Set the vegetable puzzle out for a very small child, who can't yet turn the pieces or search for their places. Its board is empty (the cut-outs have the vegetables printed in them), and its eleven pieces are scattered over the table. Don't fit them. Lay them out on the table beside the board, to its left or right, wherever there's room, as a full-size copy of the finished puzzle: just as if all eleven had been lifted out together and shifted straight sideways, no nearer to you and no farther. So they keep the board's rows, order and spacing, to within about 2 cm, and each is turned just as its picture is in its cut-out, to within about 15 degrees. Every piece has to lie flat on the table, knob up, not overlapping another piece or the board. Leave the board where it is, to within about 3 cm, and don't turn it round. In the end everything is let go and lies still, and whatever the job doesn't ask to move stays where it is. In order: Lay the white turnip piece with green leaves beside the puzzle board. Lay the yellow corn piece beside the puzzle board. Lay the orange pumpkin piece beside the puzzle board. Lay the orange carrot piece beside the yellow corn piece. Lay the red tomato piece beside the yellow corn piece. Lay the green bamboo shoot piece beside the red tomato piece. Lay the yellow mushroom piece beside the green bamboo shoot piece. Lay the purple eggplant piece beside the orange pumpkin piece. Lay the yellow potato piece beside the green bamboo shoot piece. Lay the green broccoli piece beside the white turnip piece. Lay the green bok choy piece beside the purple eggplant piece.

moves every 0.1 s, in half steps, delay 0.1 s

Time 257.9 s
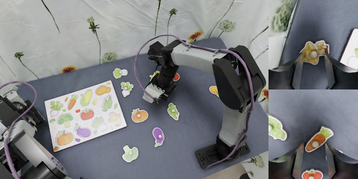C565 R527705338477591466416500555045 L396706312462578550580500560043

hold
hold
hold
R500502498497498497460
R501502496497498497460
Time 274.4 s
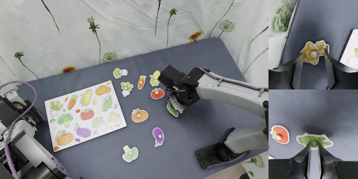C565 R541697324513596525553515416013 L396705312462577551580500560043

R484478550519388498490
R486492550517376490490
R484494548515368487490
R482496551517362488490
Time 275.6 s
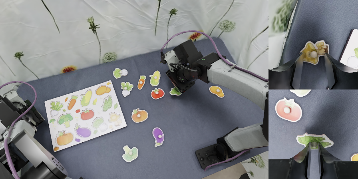C565 R545694342474593526570499572013 L395705312462577551580500560043

R494512535501376494490
R489520536496410499490
R486530532491440502490
R485540519485466505490
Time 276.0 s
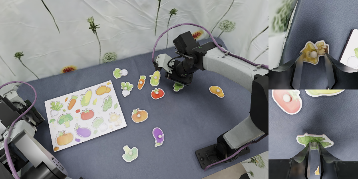C565 R546696348471595512524495597013 L395705312462577551580500560043

R486548509481480504490
R485544513485488503490
R484538523494494501490
R485522521
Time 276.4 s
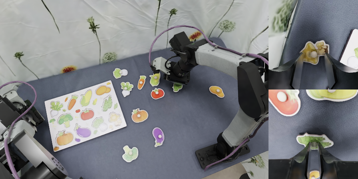C565 R546703350474597503514500599013 L395705312462577551580500560043

R487512520
R487506520502498507490
R487504520502498507490
R487504520502498507490
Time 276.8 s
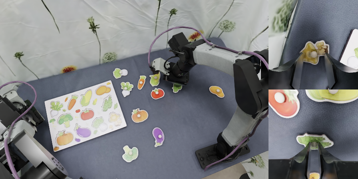C565 R546705350475597502514502599013 L395705312462577551580500560043

R488506518
R488506514
R490504508
R493502504
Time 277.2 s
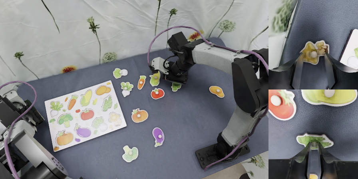C565 R545705352475597503513501599013 L395705312462577551580500560043

R494500501
hold
hold
hold
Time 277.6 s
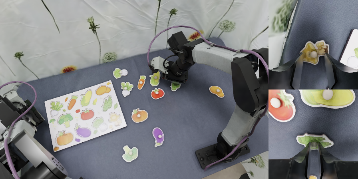C565 R545705352473596502512501599013 L395705312462577551580500560043

hold
hold
hold
R502500499499500498527 L500500500500500500460
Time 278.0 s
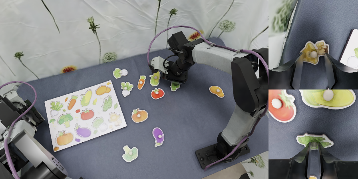C565 R544705352472596502512501599013 L395705312462577551580500560043

R502500499500500498527 L500500500500500500460
R502500500500500498522 L500500500500500500475
L500502498498500500489
L500502498498500500489
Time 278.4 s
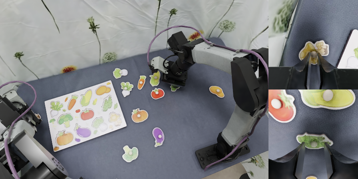C565 R544705352472596502512501599039 L395705312462577551580500560012

L500502498500500500489
hold
R508478483500502500500 L512482493502502500490
R514456466498504501500 L526460488504504499490
R524420452495520505500 L557440495508518502490
R533390438492538508500 L586432502510530502490
R551370440489558510500 L632460509504548499490
R560364447487572511500 L666490513497558495490
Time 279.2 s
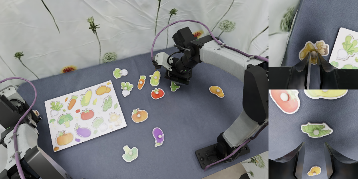C565 R547694350470595507522500598039 L400693313460571558583501556012

R572360456488580505500 L683512511492564492490
R578360457490586500500 L683518507489564493490
R582360452490586498500 L675514507489562495490
R584364448491588494500 L671510506490562498490
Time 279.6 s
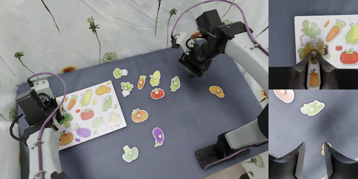C565 R557672348469593519556502583039 L427690317480572567596502527012

R585364446492588492500 L667510507492562498490
R581364443494588492500 L663510506492560500490
R572366456501580496500 L665512507494562499490
R566370466509572498500 L666508509494564499490
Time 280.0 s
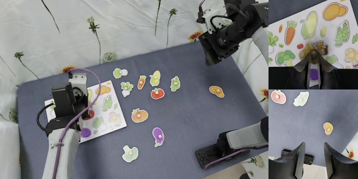C565 R567649347479593531585501553039 L455688322503573569600503492012

R536402486512548503500 L667502517499564498490
R512436503513528507500 L669500526500566498490
R501480502501514504500 L672498531501568496490
R502500499495510503500 L673496531503568495490
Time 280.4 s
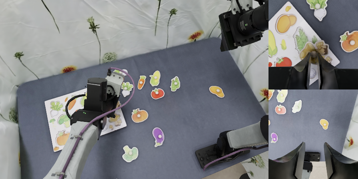C565 R572632348484588545594500534039 L482689323526574562591503459012

R503502495496508501500 L671500525501568494490
R506498491498508500500 L671506516499570496490
R506496493500506500500 L668510511497570497490
R506496493 L667514507495572497490
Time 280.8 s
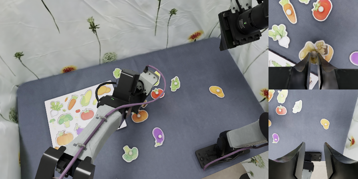C565 R572633348484589544595501532039 L509690327545575548572502430012

R504496493 L663520500492572498490
R503496495 L660526495490572500490
R503496497 L657530497490570500490
R503496497 L656530500492566500490
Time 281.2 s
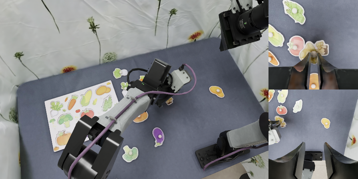C565 R572633348484589543595502531039 L536691331558575531544502410012

R503496497 L626540506492550500490
R503496497 L598550505492538500490
R503496497 L549566493487524503490
R503496497 L520576486482514506490
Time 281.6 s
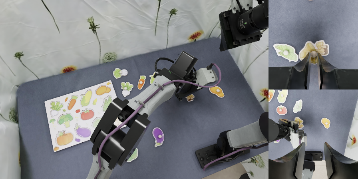C565 R572633348484589543595502531039 L556694335564575518523503403012

L503572495488506507490
L501560513495502505490
L503540513
L505528512
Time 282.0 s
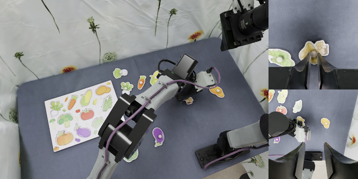C565 R572632347485588544595501530039 L557702335562578514521500402012

L508520510
L508518510
L508518510
L506522508
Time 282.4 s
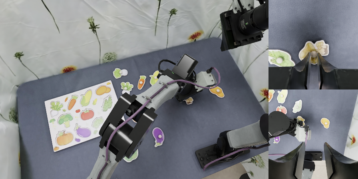C565 R572632347485588544595501530039 L557702336562578514521500402012

L503520505
L501514502
L501504502
L501498502
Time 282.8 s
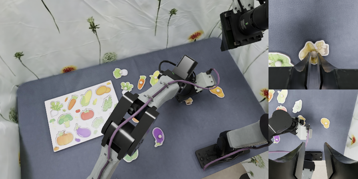C565 R572632347485588544595501530039 L557705336561578513520500402012

hold
hold
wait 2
L500498498498500500528
L502498499498500500528
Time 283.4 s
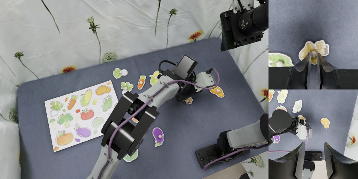C565 R572632347485588544595501530039 L557705337562578514520501402014

L503498497500500500523
L501502496
L499504494
L499504494
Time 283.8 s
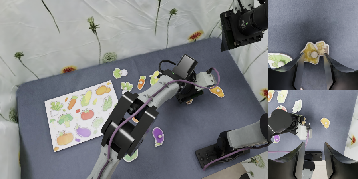C565 R572632347485588544595501530039 L558704337562577514520501402039

L499504494
L484484496501494506500
L470462497504488511500
L471422508514464503500
L475378519524444495500
L446390475514420501500
L428418433504408507500
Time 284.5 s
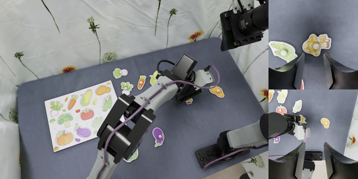C565 R572632347485588544595501530039 L553699337557579524534505406039

L395472380482394516505
L374508355468382523505
L369516351463376518500
L371512352462372513500
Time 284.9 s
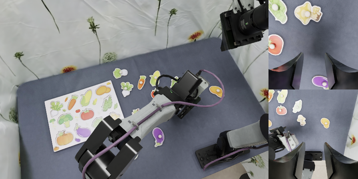C565 R572632347485588544595501530039 L542694318537585537570500429043

L388506376471394509500
L401508398480416507500
L425520435487444511500
L444530460490466516500
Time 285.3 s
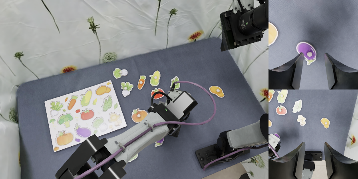C565 R572632347485588544595501530039 L529697299518592534594494467043

L463536481493480521500
L468548488492486525500
L480552491489490520500
L494540499491492510500
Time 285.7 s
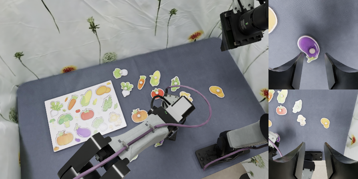C565 R572632347485588544595501530039 L526703296510595529597497475043

L499514504499494504500
L502498507
L502494507
L502494507504496501500
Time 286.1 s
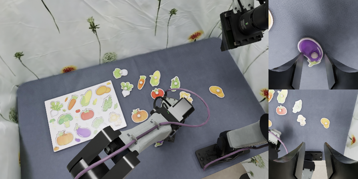C565 R572632347485588544595501530039 L525707295507596526597500476043

L501494506504496501500
L501494506504494501500
L499496506
L497496503
L498498501
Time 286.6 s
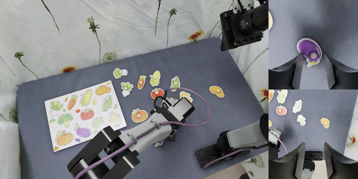C565 R572632347485588544595501530039 L526707296507596526597499478043

L496498501
L496498501
L494498501
L494500499
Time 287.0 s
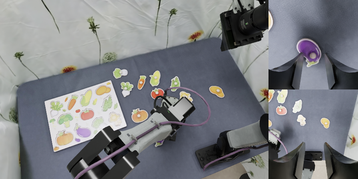C565 R572632347485588544595501530039 L526706296507596527598498479043

L494500499
L496500499
hold
hold
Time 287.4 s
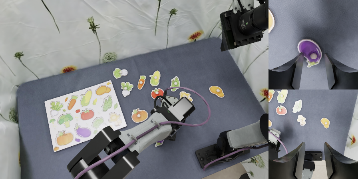C565 R572632347485588544595501530039 L526706297507596528598499479043

L499500498500502500460
L499500498500502500460
L499500498500502500475
L499500498500502500489
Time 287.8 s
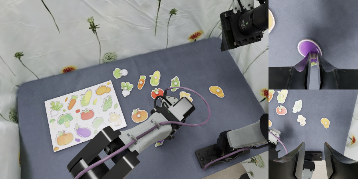C565 R572632347485588544595501530039 L526706297507596528598499479012

L499500498500502502489
L499500498500502500489
R499492531514498501500 L509476496502508490490
R496482559528496503500 L520450494507514479490
R506518559528494503500 L524432504512548474490
R517554551526494502500 L522422509519582474490
R525588533520494501500 L508448516513612487490
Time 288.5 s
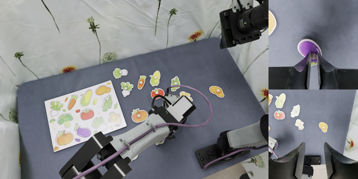C565 R574636351486587547596500530039 L528700297515594531595495468012

R524592530522490501500 L491476519510630500490
R523592534527490500500 L481496520506640510490
R526596539527490498500 L481498520502648511490
R527596541527490498505 L490500524502652509490
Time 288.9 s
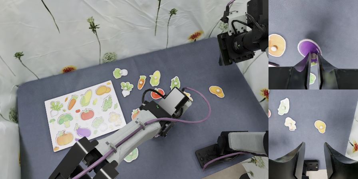C565 R581658349488589544596498529039 L525695301529593522563499422012

R529596544528490496505 L492504527501652506490
R529594542526492496500 L492504527501652504490
R528592540526492496500 L491504529500652502490
R523584526516494500500 L494506534500644500490
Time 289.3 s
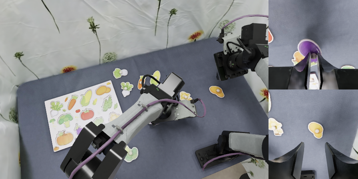C565 R587681347491590544596496528043 L524695309532595503498504400012

R518584512506494501500 L495510538500634500490
R506566516499494504500 L500524533494598499490
R497558520494494507500 L504534526490564500490
R492550525492494508500 L503546505482536500490
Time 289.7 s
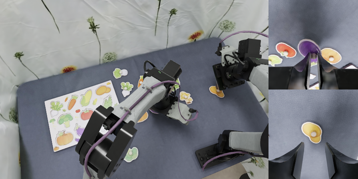C565 R591695344493592540596496528043 L524696319526596491444507418012

R492550523487494509500 L502550490479520501490
R495546511485494505500 L501546494485512503490
R500536502484496500500 L505540503491506502490
R499512512494496499500 L505524505494504501490
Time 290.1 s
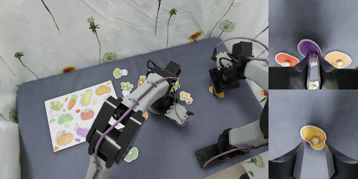C565 R591705343490596527596502528043 L524704321521596484435502424012

R500500518 L505514503
R499494520 L503508503
R502494519 L502508500
R502494519 L500508500
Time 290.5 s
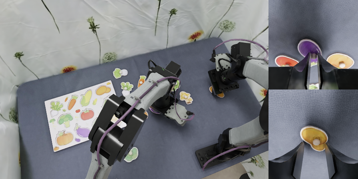C565 R591707342490596525596503528043 L524705321521596483434501425012

R502494519 L500508500
R500494516 L500508498
R502496511 L501506496
R501498506 L499504496
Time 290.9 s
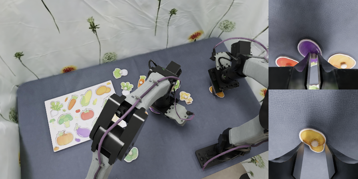C565 R591706344490596526596502529043 L525706322520596483434501425012

L499500496
L499500496
L501498496
L501500496
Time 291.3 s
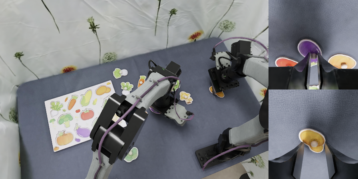C565 R591706344490596526596502529043 L525706322520596483433501425012

L499500496
L499500496
L499500496
hold
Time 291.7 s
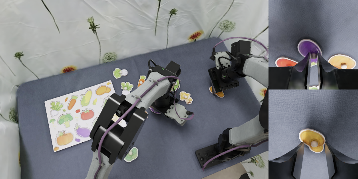C565 R591706344490596526596502529043 L525706321521596482434501425012

hold
hold
hold
R500500500500500500460 L500500500500500500528
R500500500500500500460 L500500500500500500528
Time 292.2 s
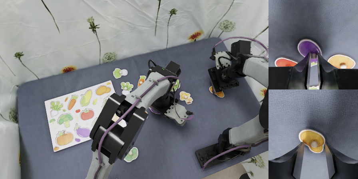C565 R591706344490596526596502529034 L525706321521596482434500425014

R498500500500500500475 L500500500500500500523
R498500500500500500488
R500500500500500500488
R500500500500500502488
hold
R499476487504500499490 L490478491502500500500
R498454475511500498490 L480454481503502503500
R478436482515486495490 L480424489523510497500
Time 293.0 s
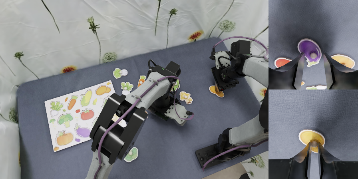C565 R591705345491596527596501530013 L524706321521596481434499425039

R458432486515472495490 L483394502543516492500
R414456500502448499490 L460402462547526493500
R385472516494432501490 L442426426546532497500
R368480534491420502490 L422466387536536505505
